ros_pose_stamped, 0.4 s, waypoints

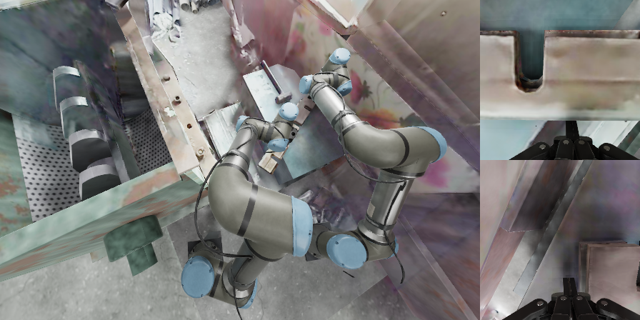R 806 -420 41, 5 -5 -100, -77 64 -7, 1. L 564 -137 14, 1 -2 -100, -77 64 -2, 0. Camera 219 144 895, 26 -9 -96, -12 -99 6
right_pose: {position: {x: 0.8060, y: -0.4200, z: 0.0415}, orientation: {x: -0.423, y: 0.905, z: -0.034, w: 0.009}}
right_gripper: {position: 0.0008}
left_pose: {position: {x: 0.5639, y: -0.1366, z: 0.0144}, orientation: {x: -0.423, y: 0.906, z: -0.012, w: 0.001}}
left_gripper: {position: 0.0000}

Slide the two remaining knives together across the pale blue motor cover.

right_pose: {position: {x: 0.8060, y: -0.4202, z: 0.0373}, orientation: {x: -0.429, y: 0.902, z: -0.035, w: 0.009}}
right_gripper: {position: 0.0000}
left_pose: {position: {x: 0.5638, y: -0.1368, z: 0.0103}, orientation: {x: -0.422, y: 0.906, z: -0.015, w: -0.004}}
left_gripper: {position: 0.0001}
